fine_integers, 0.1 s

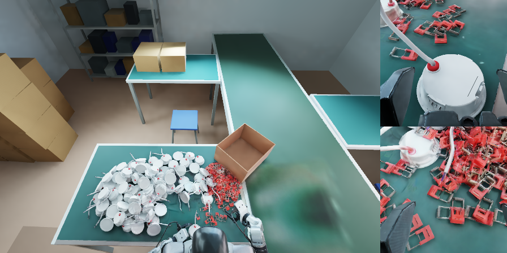R 233 -149 70, 60 52 -61, 62 -78 -6, 76. L 108 55 34, 44 -82 -35, -88 -48 1, 75. Camera -41 54 1085, 65 4 -76, 4 -100 -1
23290,-14883,7042,-24181,-7962,-11581,7553,10845,5549,3385,18851,-11070,12938,7450

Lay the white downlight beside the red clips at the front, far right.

23652,-13432,6841,-23914,-8236,-11734,7506,10671,6482,4512,18228,-11773,12447,7498
